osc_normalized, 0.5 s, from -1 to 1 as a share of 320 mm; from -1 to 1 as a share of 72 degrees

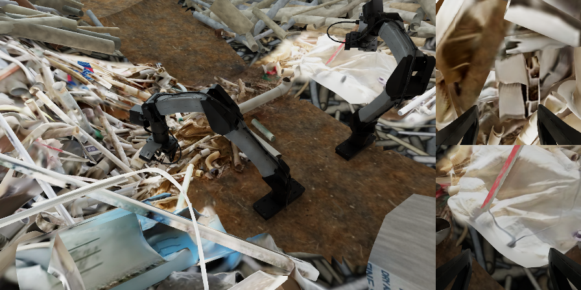R 228 -408 307, 49 -50 -71, -71 -71 0, 75. L 395 456 50, -2 -2 -100, 93 37 -2, 59. Camera -353 774 859, 57 -44 -69, -61 -79 0

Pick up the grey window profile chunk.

[0.001, 0.000, -0.001, 0.001, 0.002, 0.000, -0.56, 0.000, -0.001, -0.053, -0.001, 0.002, 0.000, -0.17]
